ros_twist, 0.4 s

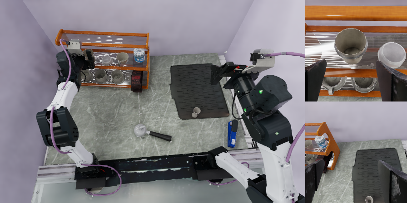R 257 -260 487, 100 6 -3, 5 -98 -17, 87. L 557 340 237, 96 -10 -25, -11 -99 -2, 80. Camera -100 17 957, 45 -3 -89, -7 -100 0

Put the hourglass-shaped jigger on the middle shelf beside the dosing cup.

right_twist: {linear: {x: 0.000, y: 0.000, z: 0.000}, angular: {x: 0.00, y: 0.00, z: 0.00}}
right_gripper: {position: 0.087}
left_twist: {linear: {x: -0.168, y: -0.077, z: 0.014}, angular: {x: -0.01, y: 0.02, z: -0.18}}
left_gripper: {position: 0.062}
